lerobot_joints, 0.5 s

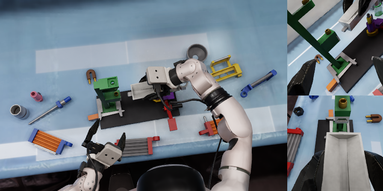R joints -76 -34 60 41 40 10 68, 339 11 133, -6 79 -61, 100 7 -1, 50. L joints 19 88 -27 -57 -32 6 37, 224 120 142, 87 -36 -35, -48 -77 -42, 79. Camera 86 37 952, 28 -3 -96, -10 -100 0
{"right_j1.pos": -76.1, "right_j2.pos": -34.2, "right_j3.pos": 60.0, "right_j4.pos": 40.6, "right_j5.pos": 40.1, "right_j6.pos": 9.9, "right_j7.pos": 68.1, "right_grip.pos": 60, "left_j1.pos": 19.0, "left_j2.pos": 87.8, "left_j3.pos": -26.6, "left_j4.pos": -56.5, "left_j5.pos": -32.2, "left_j6.pos": 5.6, "left_j7.pos": 36.9, "left_grip.pos": 95}

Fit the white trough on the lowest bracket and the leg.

{"right_j1.pos": -76.7, "right_j2.pos": -33.8, "right_j3.pos": 59.9, "right_j4.pos": 40.8, "right_j5.pos": 40.4, "right_j6.pos": 9.9, "right_j7.pos": 68.1, "right_grip.pos": 9, "left_j1.pos": 18.7, "left_j2.pos": 88.0, "left_j3.pos": -27.0, "left_j4.pos": -56.5, "left_j5.pos": -32.2, "left_j6.pos": 5.4, "left_j7.pos": 37.1, "left_grip.pos": 96}
